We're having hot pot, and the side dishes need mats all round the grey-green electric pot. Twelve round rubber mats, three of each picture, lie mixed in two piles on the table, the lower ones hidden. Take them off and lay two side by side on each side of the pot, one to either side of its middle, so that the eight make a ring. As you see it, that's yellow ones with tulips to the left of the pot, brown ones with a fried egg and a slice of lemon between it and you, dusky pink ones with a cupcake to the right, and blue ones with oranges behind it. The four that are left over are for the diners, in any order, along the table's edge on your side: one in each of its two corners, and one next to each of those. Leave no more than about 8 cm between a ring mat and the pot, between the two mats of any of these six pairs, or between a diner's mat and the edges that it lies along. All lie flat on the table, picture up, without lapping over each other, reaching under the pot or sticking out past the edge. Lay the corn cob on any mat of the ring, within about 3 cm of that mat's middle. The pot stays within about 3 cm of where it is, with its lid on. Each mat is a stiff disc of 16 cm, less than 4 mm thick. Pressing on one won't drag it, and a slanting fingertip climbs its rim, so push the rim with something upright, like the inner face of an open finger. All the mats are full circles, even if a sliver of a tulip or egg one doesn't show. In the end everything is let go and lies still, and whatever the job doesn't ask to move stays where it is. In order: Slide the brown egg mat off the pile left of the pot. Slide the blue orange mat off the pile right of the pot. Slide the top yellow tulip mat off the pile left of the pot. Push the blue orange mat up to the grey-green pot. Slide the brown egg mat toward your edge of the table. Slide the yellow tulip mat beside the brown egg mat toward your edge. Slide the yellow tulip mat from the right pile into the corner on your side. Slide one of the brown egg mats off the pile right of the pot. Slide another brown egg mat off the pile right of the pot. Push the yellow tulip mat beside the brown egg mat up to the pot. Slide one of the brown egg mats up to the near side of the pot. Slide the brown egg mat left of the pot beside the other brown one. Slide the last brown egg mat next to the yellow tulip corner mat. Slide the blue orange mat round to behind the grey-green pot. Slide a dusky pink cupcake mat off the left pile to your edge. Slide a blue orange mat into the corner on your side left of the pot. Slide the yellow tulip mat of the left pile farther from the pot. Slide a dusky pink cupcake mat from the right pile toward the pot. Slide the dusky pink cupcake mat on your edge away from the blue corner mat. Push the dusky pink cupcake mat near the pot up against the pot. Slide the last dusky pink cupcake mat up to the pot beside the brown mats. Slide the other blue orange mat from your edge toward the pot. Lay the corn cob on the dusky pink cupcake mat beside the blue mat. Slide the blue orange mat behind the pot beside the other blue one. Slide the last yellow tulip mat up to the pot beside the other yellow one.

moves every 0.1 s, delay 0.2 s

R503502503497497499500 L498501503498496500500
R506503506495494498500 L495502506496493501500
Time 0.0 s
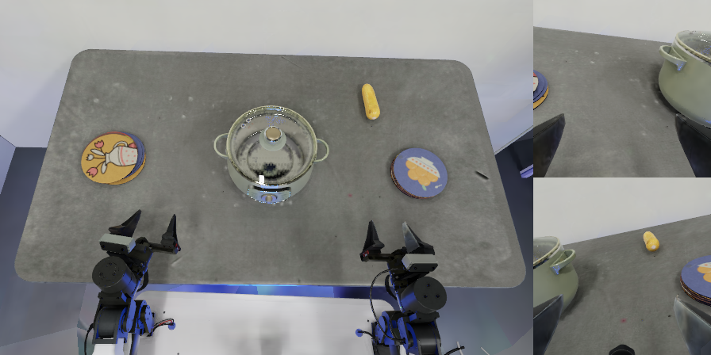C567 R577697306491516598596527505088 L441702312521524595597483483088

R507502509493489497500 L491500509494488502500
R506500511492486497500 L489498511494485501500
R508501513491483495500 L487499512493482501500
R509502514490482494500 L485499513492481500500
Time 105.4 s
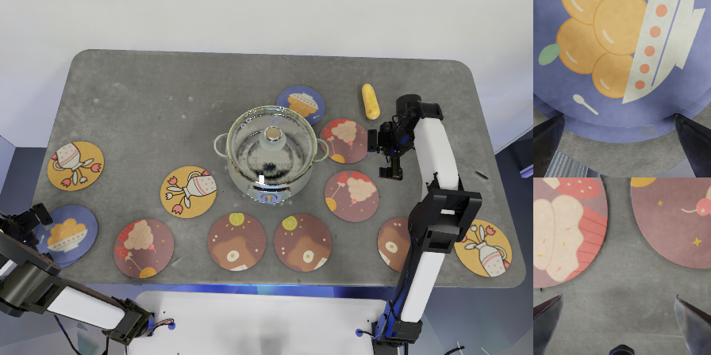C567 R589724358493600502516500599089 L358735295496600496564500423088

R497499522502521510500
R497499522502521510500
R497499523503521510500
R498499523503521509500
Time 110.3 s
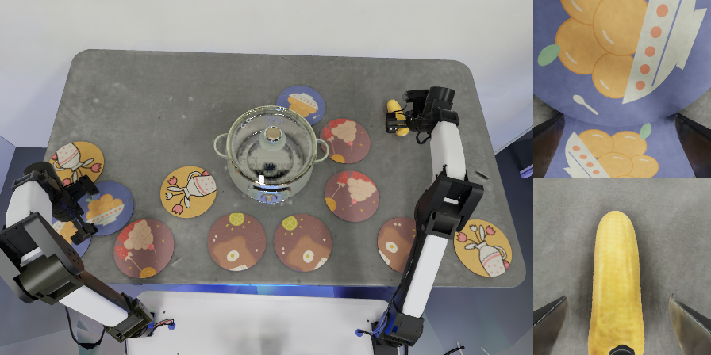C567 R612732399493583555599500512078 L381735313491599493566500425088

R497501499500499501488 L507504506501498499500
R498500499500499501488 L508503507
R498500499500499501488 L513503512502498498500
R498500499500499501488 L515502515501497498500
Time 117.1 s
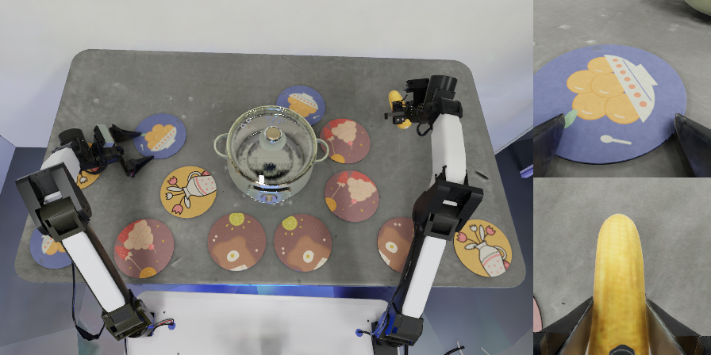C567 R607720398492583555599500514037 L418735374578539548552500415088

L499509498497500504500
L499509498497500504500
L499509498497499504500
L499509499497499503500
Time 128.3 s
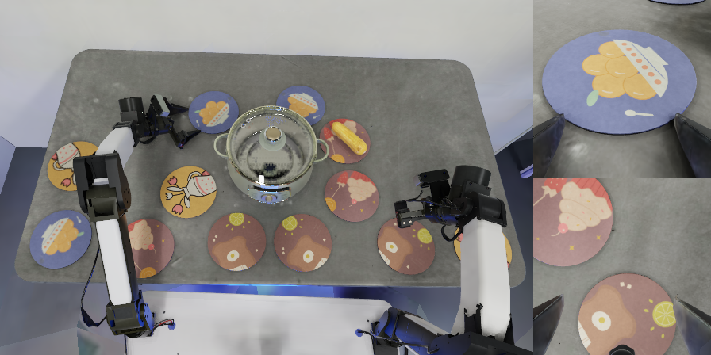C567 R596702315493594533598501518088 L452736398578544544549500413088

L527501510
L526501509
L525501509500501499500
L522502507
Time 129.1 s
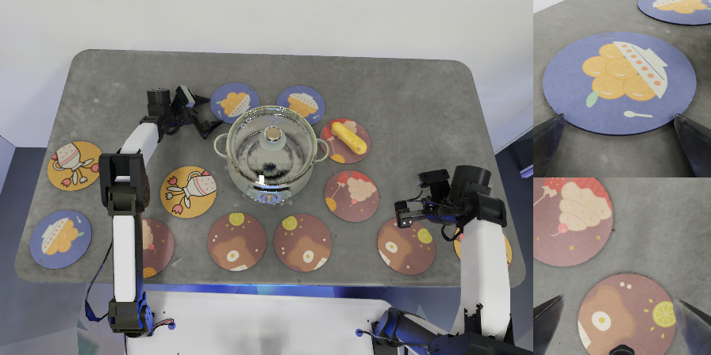C567 R596702315493594533598501518088 L468736407578543546550501414088

L507502497
L504496495
L502490494
L498482491
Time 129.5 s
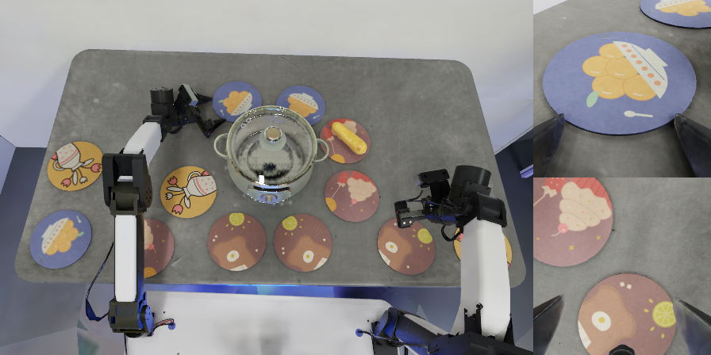C567 R596702315493594533598501518088 L469736408577543546551501414088

L494474489499503498500
L482475485499503500500
L473477481499503502500
L480478486501504501500
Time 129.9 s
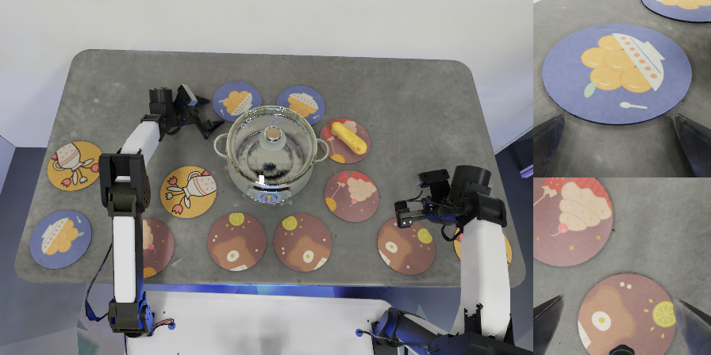C567 R596702315493594533598501518088 L467736405574548546553498415088

L482480485500504501500
L480481481499504502500
L472479479499503503500
L482479487501503500500
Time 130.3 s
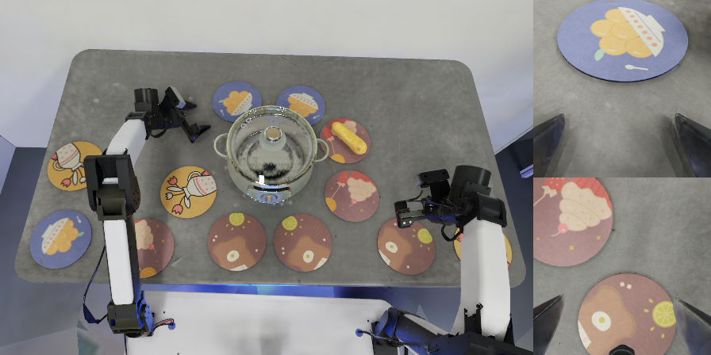C567 R596702315493594533598501518088 L456735400569557544554498416088

L484480487501504500500
L481481484500504501500
L472479481499502502500
L480479487501502500500
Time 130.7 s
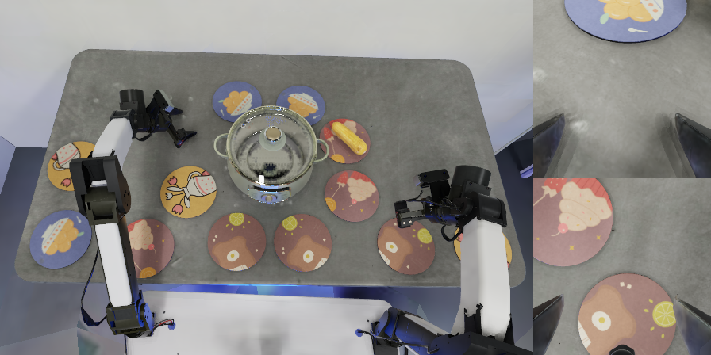C567 R596702315493594533598501518088 L446735394564566541555498417088

L483481487501503500500
L481481485500503501500
L473480482499502502500
L482479488501502500500
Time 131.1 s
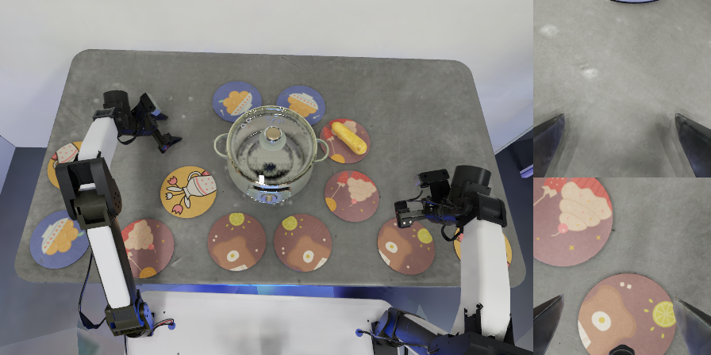C567 R596702315493594533598501518088 L435735388557573537556498417088

L483479490501502500500
L480479488501502501500
L472479485500501502500
L482479491502501500500
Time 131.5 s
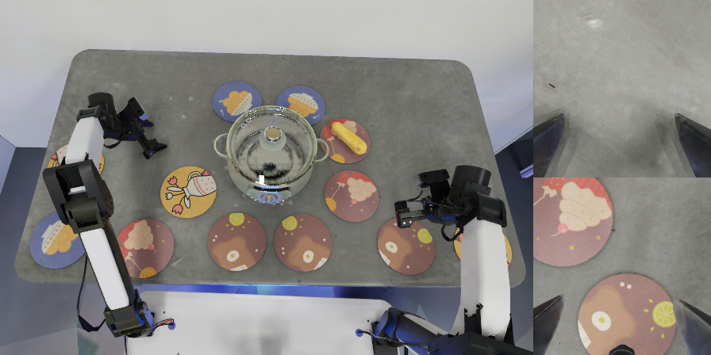C567 R596702315493594533598501518088 L424735382550580532557498418088

L484480491502501500500
L481480490501501501500
L473481486500500502500
L482481492502501500500
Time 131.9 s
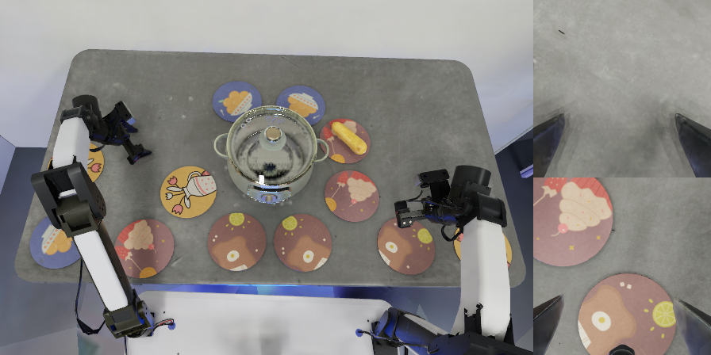C567 R596702315493594533598501518088 L413735376542586528558498418088

L484482492502501500500
L480482491501501501500
L473482487500500502500
L482484492502500500500
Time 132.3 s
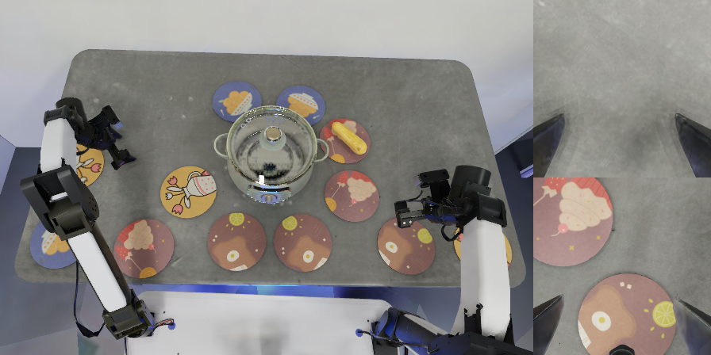C567 R596702315493594533598501518088 L402734370534591523559498419088

L484486492501500500500
L481486491501500501500
L474487487500500502500
L483489492501500500500
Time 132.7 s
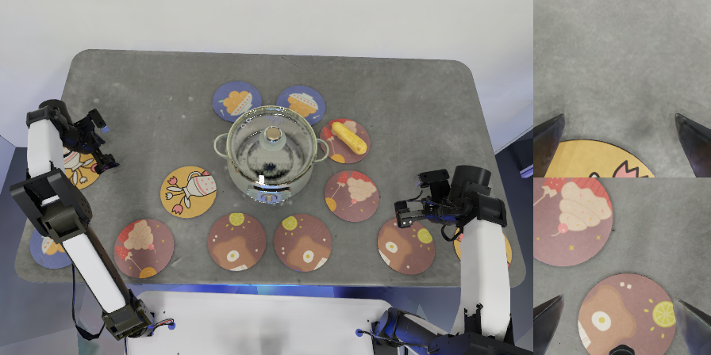C567 R596702315493594533598501518088 L391733365526595518560499420088

L484489493501500500500
L481490491500500501500
L473490487499499502500
L483490492
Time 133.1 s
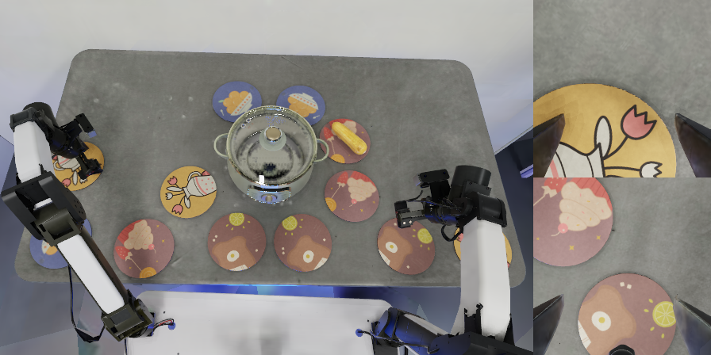C567 R596702315493594533598501518088 L380732359517598512561499420088

L485491493501500499500
L481491492500500501500
L475492488499499502500
L484492493
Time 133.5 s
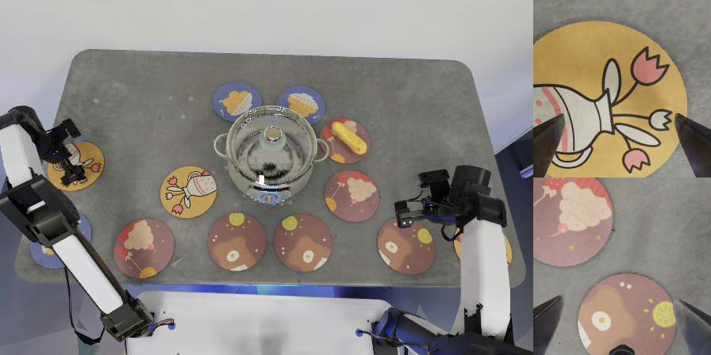C567 R596702315493594533598501518088 L369732353509599506562499421088

L488492496502500499500
L490492498503500499500
L490492497503500499500
L492492499503500498500
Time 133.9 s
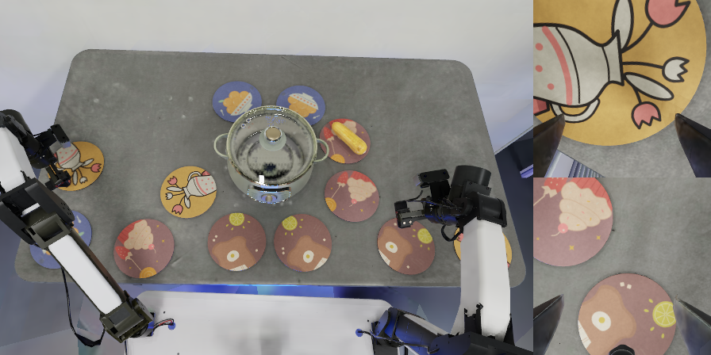C567 R596702315493594533598501518088 L360732348502600500563499422088

L496493502504500498500
L499493502504500497500
L500493503505500497500
L500493503505500496500
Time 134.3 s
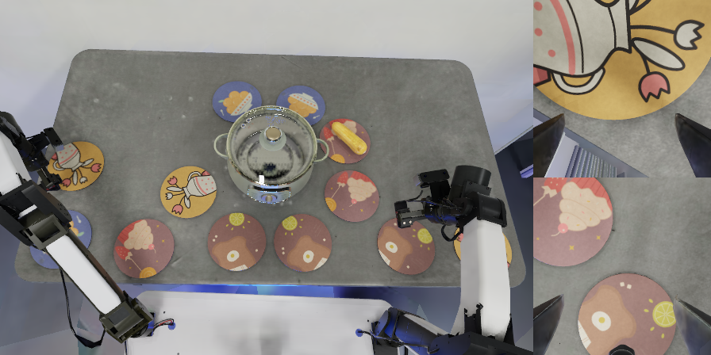C567 R596702315493594533598501518088 L354732345497600496563499422088

L499494504505500496500
L500494504505500497500
L501494504505500497500
L503493506506500496500
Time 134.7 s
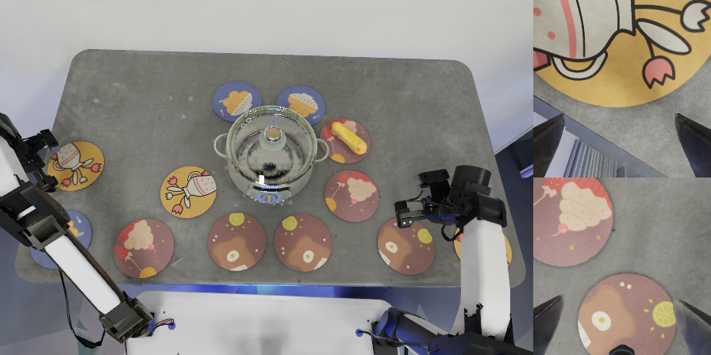C567 R596702315493594533598501518088 L352732344495600494563499423088

L504492507506500495500
L506493508506500495500
L507494507506500495500
L507494508506500495500
